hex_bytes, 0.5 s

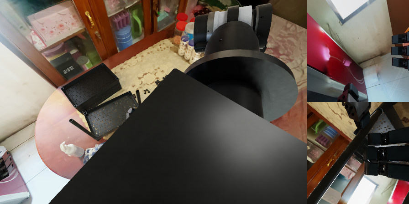R -81 756 350, -42 1 91, 91 1 42, 11, tips -111 -70 127, -95 -94 120, -65 -103 118, -43 -121 111. L -750 692 -3, -94 33 6, 11 14 98, 114, tips -111 42 144, -161 175 129, -136 197 129, -108 214 122. Base. Head -52 62. Camera 875, 0 89 46, 100 0 0

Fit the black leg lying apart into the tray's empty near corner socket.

7D07F67F8800800800E70800800800800800800800800800800800800800800800800800800000800800800800800800800800800800800800800800800800800
